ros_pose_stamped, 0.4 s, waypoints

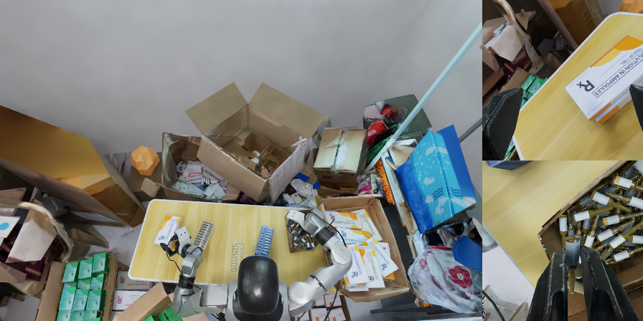R 278 -195 175, -6 16 -99, 84 -52 -14, 9. L 235 382 144, 46 81 -36, 66 -58 -48, 81. Camera -87 45 1249, 57 3 -82, 5 -100 0
right_pose: {position: {x: 0.2782, y: -0.1951, z: 0.1745}, orientation: {x: -0.873, y: -0.480, z: -0.011, w: 0.085}}
right_gripper: {position: 0.0089}
left_pose: {position: {x: 0.2351, y: 0.3821, z: 0.1439}, orientation: {x: -0.796, y: -0.210, z: -0.398, w: 0.404}}
left_gripper: {position: 0.0812}

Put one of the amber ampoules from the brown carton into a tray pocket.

right_pose: {position: {x: 0.2897, y: -0.0515, z: 0.1191}, orientation: {x: -0.799, y: -0.595, z: -0.028, w: 0.085}}
right_gripper: {position: 0.0018}
left_pose: {position: {x: 0.2350, y: 0.3823, z: 0.1437}, orientation: {x: -0.796, y: -0.210, z: -0.398, w: 0.405}}
left_gripper: {position: 0.0821}
